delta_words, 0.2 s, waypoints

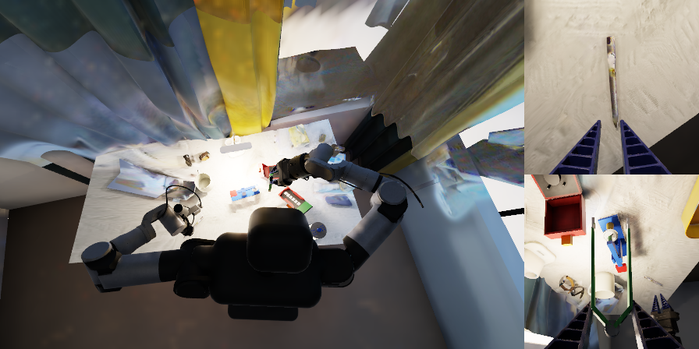R 56 1054 316, -51 86 1, 2 2 -100, 41. L -356 1227 110, 1 100 0, 73 0 -68, 23. Camera 1297, 1 95 30, 100 -1 0

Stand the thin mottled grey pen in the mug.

R right 6 up 1 near 1 tipaway 0 close 3 L up 1 away 2 tipaway 0 open 1
